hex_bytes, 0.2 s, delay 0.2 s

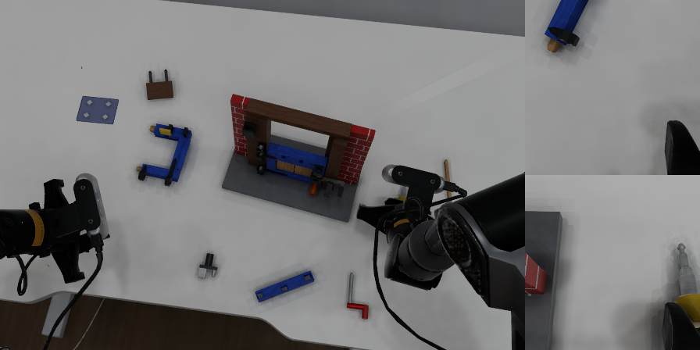R 226 869 317, 16 77 62, 96 1 -26, 16. L -248 821 265, 39 87 30, 27 21 -94, 19. Camera 886, 0 92 40, 100 0 0

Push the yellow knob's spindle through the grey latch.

8428087AB7FA7F87FFF38800800800800800800CF0
